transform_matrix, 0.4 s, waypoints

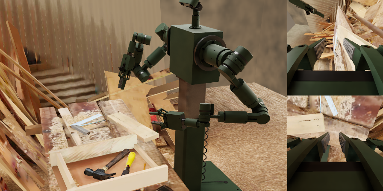R 350 -335 174, 31 7 -95, 21 -98 0, 27. L 285 72 107, 48 -86 -17, -16 11 -98, 49. Camera 941 1742 896, -32 -88 -34, -94 34 0
right matrix: 0.930 0.205 0.306 0.350 0.194 -0.979 0.067 -0.335 0.313 -0.003 -0.950 0.174; gripper: 0.027
left matrix: -0.862 -0.162 0.481 0.285 -0.500 0.109 -0.859 0.072 0.087 -0.981 -0.175 0.107; gripper: 0.049

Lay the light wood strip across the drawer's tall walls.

right matrix: 0.930 0.206 0.306 0.350 0.195 -0.979 0.068 -0.335 0.313 -0.004 -0.950 0.174; gripper: 0.028
left matrix: -0.885 -0.024 0.465 0.236 -0.466 0.016 -0.885 0.099 0.014 -1.000 -0.025 0.051; gripper: 0.050
